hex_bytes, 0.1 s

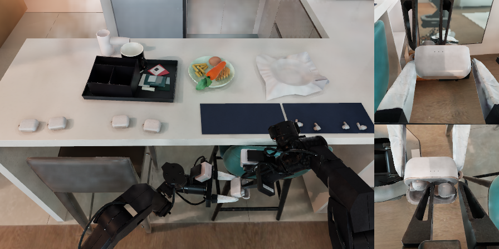R 177 700 342, -59 81 6, 11 1 99, 28. L 146 719 331, 99 -6 -11, -11 -1 -99, 59. Camera 749, 1 79 62, 100 -1 0

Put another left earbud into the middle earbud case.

7CA7F77B87FE809805B9D7FD8077FF800800800CF8
